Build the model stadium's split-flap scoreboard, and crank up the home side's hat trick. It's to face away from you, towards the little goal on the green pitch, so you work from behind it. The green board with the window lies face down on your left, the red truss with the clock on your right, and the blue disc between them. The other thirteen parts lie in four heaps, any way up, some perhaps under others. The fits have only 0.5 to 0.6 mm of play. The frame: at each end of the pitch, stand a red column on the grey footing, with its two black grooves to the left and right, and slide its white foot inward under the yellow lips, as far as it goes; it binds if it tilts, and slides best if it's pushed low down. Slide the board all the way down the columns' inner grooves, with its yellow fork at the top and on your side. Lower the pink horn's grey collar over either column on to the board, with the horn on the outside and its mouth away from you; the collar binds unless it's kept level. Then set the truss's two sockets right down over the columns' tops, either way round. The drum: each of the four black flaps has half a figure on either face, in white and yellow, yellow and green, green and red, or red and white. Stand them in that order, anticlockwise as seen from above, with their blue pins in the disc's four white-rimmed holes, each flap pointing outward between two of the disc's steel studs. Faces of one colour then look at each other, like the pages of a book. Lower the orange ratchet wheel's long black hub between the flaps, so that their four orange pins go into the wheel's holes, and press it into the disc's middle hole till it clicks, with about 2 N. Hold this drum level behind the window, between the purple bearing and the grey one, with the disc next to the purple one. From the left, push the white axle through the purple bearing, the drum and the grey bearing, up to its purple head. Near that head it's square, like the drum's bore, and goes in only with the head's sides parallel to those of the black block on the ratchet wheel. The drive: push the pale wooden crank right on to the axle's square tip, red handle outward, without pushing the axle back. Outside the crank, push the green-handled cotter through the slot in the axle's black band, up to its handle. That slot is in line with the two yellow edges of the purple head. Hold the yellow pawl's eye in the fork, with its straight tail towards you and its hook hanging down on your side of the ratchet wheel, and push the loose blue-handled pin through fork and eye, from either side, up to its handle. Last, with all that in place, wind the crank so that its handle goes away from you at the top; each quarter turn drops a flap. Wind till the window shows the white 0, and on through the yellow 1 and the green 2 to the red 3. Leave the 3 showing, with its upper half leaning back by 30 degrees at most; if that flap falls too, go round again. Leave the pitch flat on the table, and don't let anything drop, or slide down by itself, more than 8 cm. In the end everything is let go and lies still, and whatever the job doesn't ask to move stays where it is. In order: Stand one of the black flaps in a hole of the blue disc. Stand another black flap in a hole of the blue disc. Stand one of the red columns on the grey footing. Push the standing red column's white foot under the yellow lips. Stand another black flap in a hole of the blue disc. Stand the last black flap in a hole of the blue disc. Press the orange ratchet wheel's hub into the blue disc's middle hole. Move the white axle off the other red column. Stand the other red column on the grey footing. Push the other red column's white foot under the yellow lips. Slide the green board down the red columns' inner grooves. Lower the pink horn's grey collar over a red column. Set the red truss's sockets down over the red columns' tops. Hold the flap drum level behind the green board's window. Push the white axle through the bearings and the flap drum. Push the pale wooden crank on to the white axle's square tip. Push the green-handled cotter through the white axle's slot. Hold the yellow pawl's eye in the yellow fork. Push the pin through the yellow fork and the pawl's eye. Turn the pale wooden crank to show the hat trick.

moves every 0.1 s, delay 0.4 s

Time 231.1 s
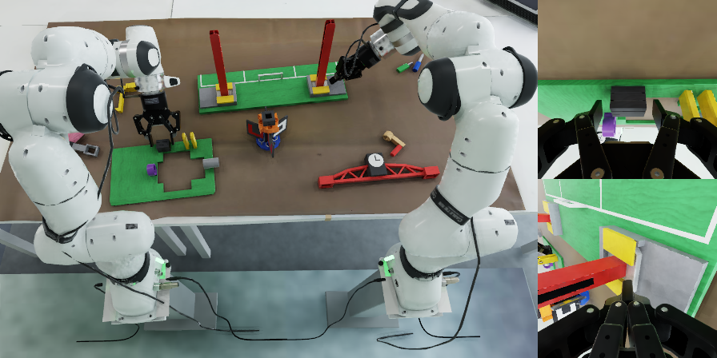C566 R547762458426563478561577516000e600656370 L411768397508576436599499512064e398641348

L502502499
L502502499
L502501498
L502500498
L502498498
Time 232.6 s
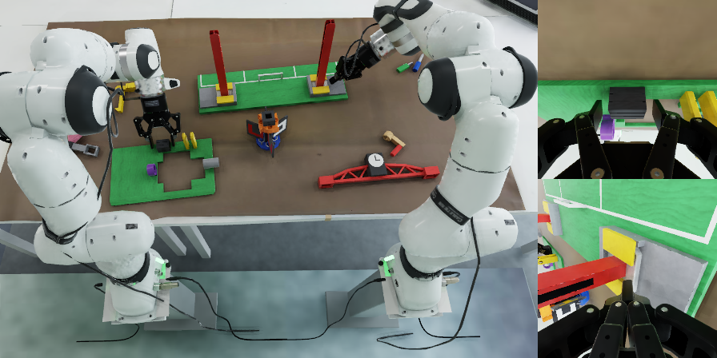C566 R547762458426563479561577516000e600656370 L412769396509577437599499513064e399640346

L500501501499500500460
L500501501499500500460
L500501501499500500460
L500501501499500500460
L500501501499500500460
hold
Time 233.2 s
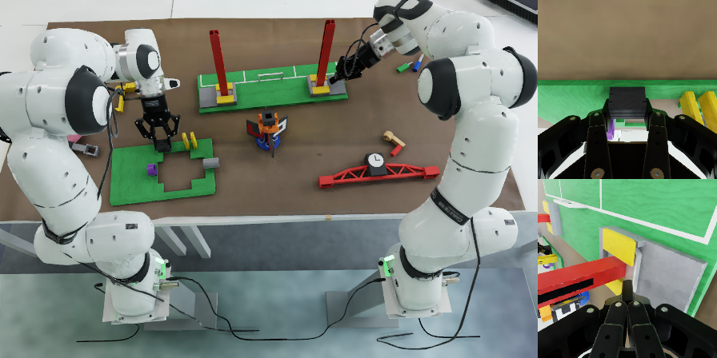C566 R547762458426563479561577516000e600656370 L412769396509577437599499513041e399640346

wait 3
L500498501
L500495501
L503482502501500500490
L506470504503500501490
L513450507506499501490
L519431509510499501490
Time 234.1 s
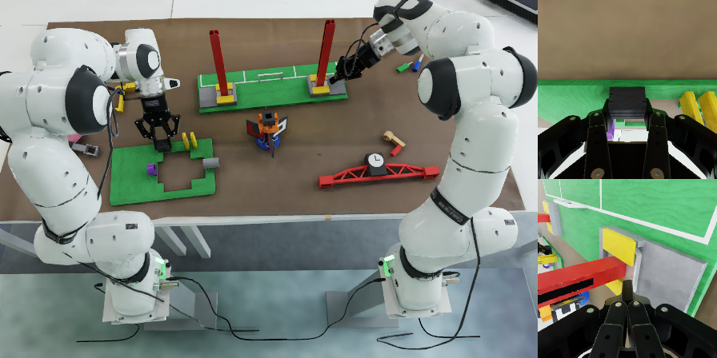C566 R547762458426563479561577516000e600656370 L412769396509577437599499513041e399641346

L526415510514499502490
L530406510517500503490
L533404509519500504490
L535407509520499504490
L536411510520499504490
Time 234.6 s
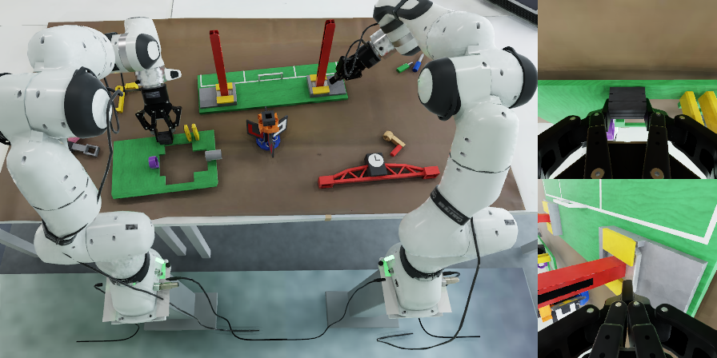C566 R547762458426563479561577516000e600656370 L415760400510579440599497513041e400639342

L536414511520498503490
L537416513521498503490
L538417514521498503490
L539418515522498503490
L540419516522498504490
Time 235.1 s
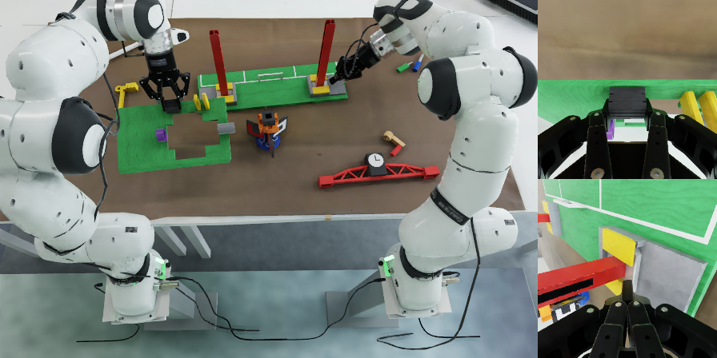C566 R547762458426563479561577516000e600656371 L428729408507591459599498512041e403632324

L541420518524499504490
L541422521525499505490
L543424525527499506490
L545426528529498506490
L549429531531498506490
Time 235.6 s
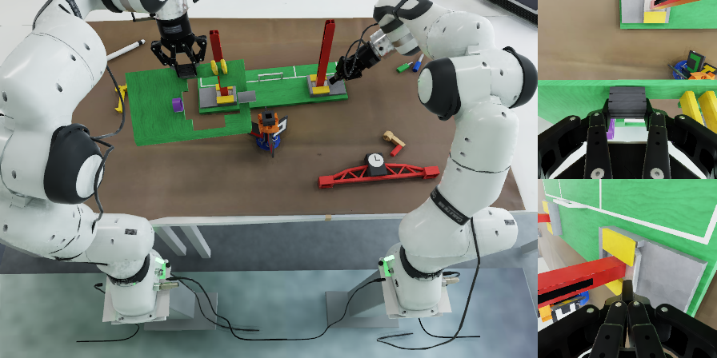C566 R547762458426563479561577516000e600656371 L444701416506598483599496512041e406631314

L552431533532498505490
L557436536534498505490
L562441539535499504490
L568449543536499504490
L573456545537500503490
